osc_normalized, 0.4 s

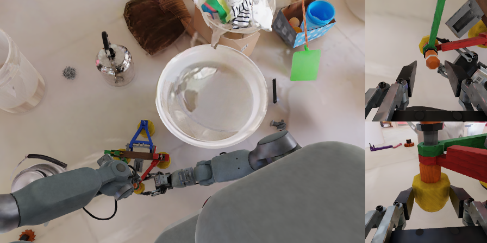R 261 202 53, 26 93 -27, 96 -27 0, 50. L 263 206 175, 0 0 -100, 25 -97 0, 42. Camera 110 68 1198, 28 -14 -95, -44 -90 0

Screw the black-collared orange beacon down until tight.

[0.000, 0.000, 0.000, 0.000, 0.000, 0.000, 0.83, 0.000, 0.004, -0.048, 0.000, 0.000, 0.000, 0.18]
